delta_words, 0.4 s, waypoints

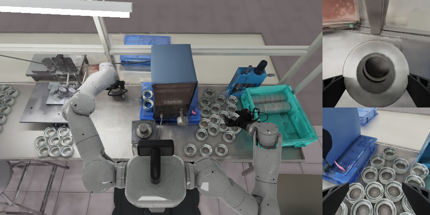R 400 945 511, -32 59 75, 93 3 37, 80. L -297 1053 772, -4 95 31, 99 0 14, 80. Camera 1159, 1 86 51, 100 -1 0

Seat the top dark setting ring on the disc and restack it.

L right 3 up 25 near 25 tipnear 1
